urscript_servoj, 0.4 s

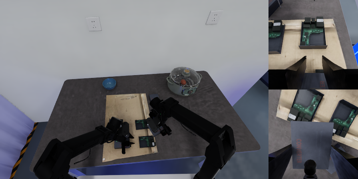R joints 31 99 84 -68 -1 -84, 297 -129 105, 3 8 -100, 91 41 6, 74. L joints -32 92 49 -16 33 48, 245 29 47, 1 -69 -72, -100 -1 0, 31. Camera -43 28 837, 67 -3 -74, -6 -100 -1
servoj([0.5386, 1.7355, 1.4651, -1.1889, -0.0237, -1.4638]) # right
rq_move(48) # right
servoj([-0.5652, 1.6043, 0.8500, -0.2802, 0.5701, 0.8411]) # left
rq_move(168) # left

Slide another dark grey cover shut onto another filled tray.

servoj([0.6457, 1.6327, 1.2444, -1.0016, 0.0060, -1.1057]) # right
rq_move(162) # right
rq_move(171) # left
